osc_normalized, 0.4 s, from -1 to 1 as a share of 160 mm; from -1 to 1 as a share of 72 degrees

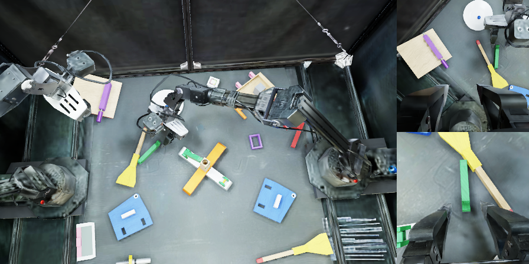R 135 128 36, -48 49 -73, 73 68 -2, 44. L 173 299 278, 16 -16 -97, -72 -69 -1, 43. Camera -160 -4 981, 32 -1 -95, -7 -100 -1

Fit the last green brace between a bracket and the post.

[-0.082, 0.098, -0.120, -0.001, 0.001, -0.002, -0.30, 0.000, 0.000, 0.000, 0.000, 0.000, 0.000, -0.26]
